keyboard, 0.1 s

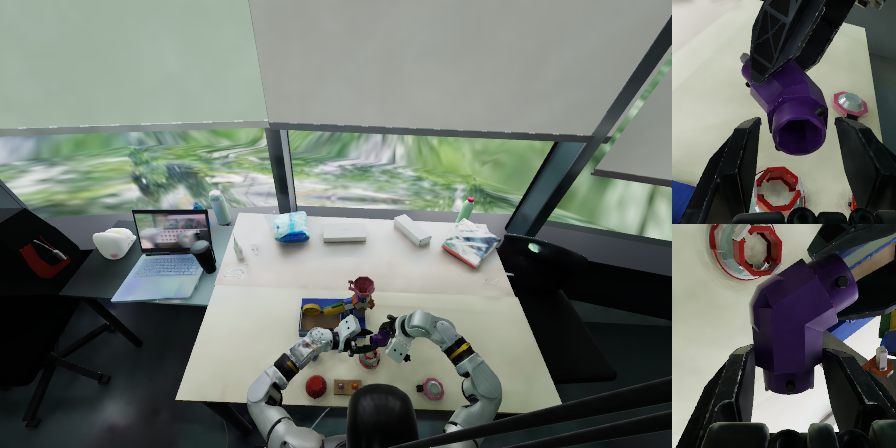R 157 869 401, -41 87 28, -81 -48 33, 36. L 111 873 375, 94 31 14, 19 -15 -97, 41. Camera 1016, 0 71 70, 100 0 0

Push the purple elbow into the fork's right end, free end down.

R> x36 L> a1 w1
